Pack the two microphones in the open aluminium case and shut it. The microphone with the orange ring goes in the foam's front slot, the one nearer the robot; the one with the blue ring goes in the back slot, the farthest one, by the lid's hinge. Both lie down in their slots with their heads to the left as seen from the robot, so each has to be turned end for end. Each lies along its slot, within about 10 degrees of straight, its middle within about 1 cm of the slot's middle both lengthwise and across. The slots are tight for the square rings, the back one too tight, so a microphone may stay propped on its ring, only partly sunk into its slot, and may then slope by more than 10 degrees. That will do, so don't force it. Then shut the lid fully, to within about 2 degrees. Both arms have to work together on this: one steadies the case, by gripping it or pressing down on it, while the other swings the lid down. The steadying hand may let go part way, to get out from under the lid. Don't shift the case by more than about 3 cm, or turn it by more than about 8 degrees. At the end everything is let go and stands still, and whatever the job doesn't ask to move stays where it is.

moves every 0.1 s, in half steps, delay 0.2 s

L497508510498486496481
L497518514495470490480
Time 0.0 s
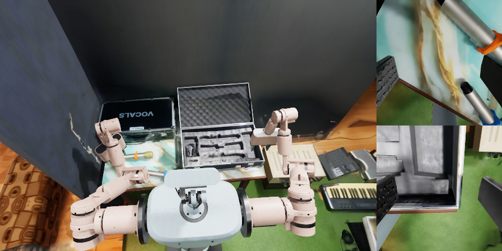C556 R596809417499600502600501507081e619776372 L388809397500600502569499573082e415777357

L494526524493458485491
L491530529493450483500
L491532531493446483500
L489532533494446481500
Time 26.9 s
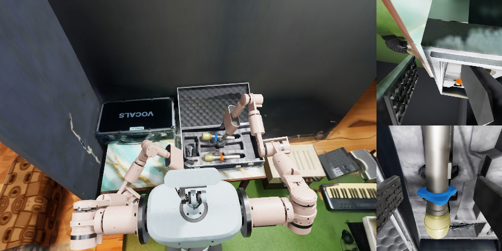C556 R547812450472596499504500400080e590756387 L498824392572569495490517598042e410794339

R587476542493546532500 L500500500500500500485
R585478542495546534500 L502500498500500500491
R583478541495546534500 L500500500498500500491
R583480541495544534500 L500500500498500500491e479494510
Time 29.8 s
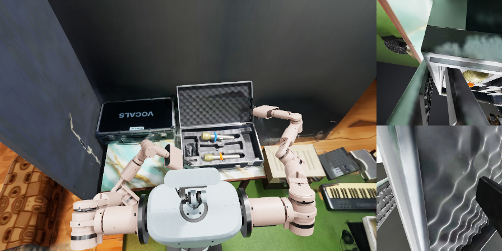C556 R585802492428545554431464437073e612762384 L497824393572570495490517598011e403792342

R514430437540464477490
R516434429540466477493
R514448429540468479493
R514460429542468478495
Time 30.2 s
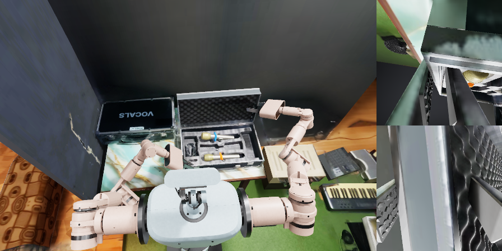C556 R586785479421541546449497414058e616764383 L497824393572570495490517598011e403792342

R514472429542470480500
R512482429542470482500
R510494429540472481500
R508500428538476483500
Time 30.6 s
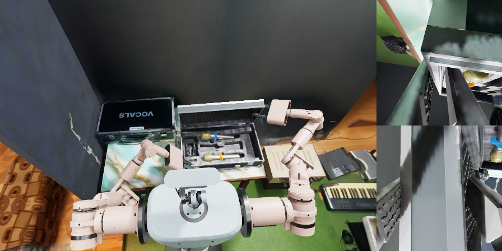C556 R589778464417540539473533409054e620770378 L497824393572570495490517598011e403792342

R508508428535478485500
R510512429535478487500
R512520431535480487500
R512526433535482487500
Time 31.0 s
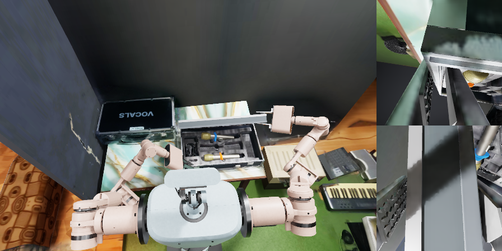C556 R591779449415539536494560420054e623777370 L497824393572570495490517598011e403792342

R508536434535480487500 L500500500500500500525
R508544436535480487500 L500500500500500500525
R507550442535482487504 L478478502500500500510
R505552446535482487500 L455456504
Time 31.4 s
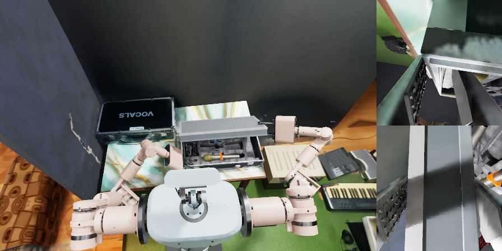C556 R592785435413538533512580441054e625786360 L497824393572570495490517598034e402792342

R502558452533484487505e494534449 L431448514498500500540
R500562456533484485500e492534449 L410448522494500499540
R497556466529488487500 L401452531490498499523
R498550472523492490500 L401458535488498499508e467466531
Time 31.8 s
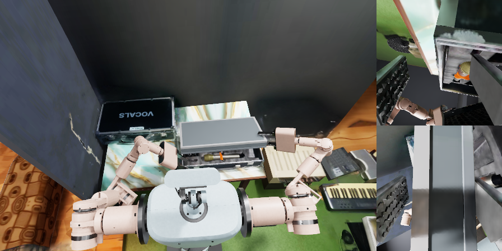C556 R594797425413539532529590469061e626792349 L485815394572569492491521597074e396789345

R498546478523492490505 L417466531488500499500e482472526
R498544482521494490505 L438472525490500499500
R507536487517496493500 L465484513
R515530491512496495500 L490494505
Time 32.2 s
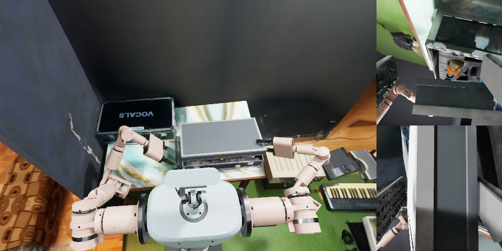C556 R593806421415540534538592488065e625797341 L468807400573567486491529595082e389783350

R528516498506498497500
R538504501
R540498503
R540498505
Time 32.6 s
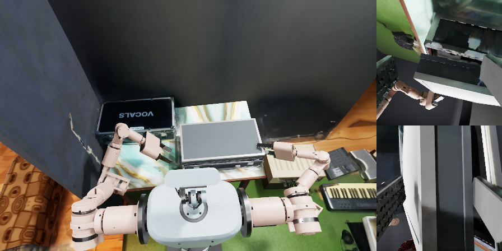C556 R598810419415540535540591494066e627797338 L465806401573568487490529595082e388781352

R522498504
R506500501
hold
hold
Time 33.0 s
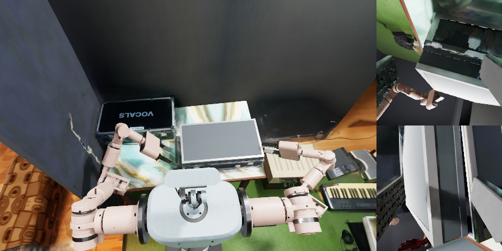C556 R603810420415540535540591494066e631795340 L465806401573568487490529595082e388781352

R514486499500500500516
R526474500500500500516
R540460501500502500506
R550452500
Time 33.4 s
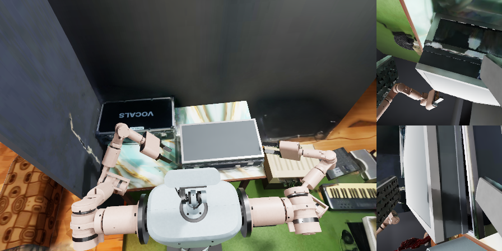C556 R605807420415540535540591494081e633794340 L465806401573568487490529595082e388781352

R542460500
R532470501
R516484499
R506494501
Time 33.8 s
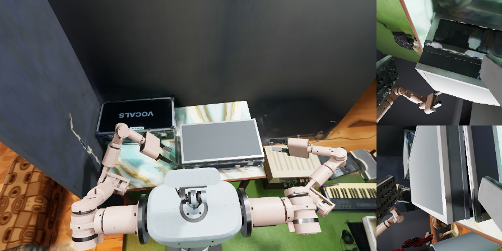C556 R614799420415539535540591494081e638790343 L465806401573568487490529595082e388781352

hold
hold
hold
hold
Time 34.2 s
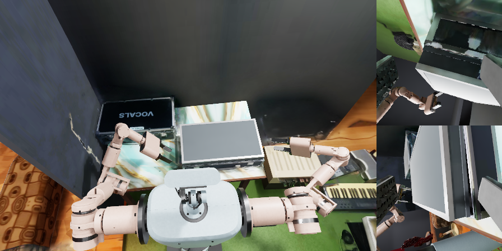C556 R614799420415540536540591494081e640789343 L465806401573568487490529595082e388781352

hold
hold
hold
hold
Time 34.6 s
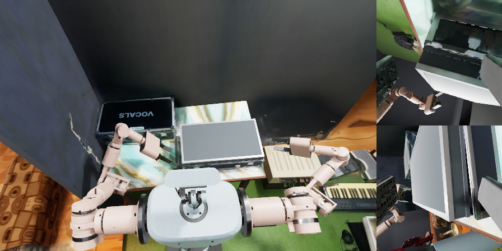C556 R614799420415540536540591494081e640789343 L465806401573568487490529595082e388781352

hold
hold
hold
hold
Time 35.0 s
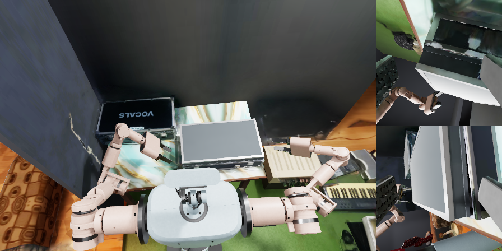C556 R614799420415540536540591494081e640789343 L465806401573568487490529595082e388781352

done
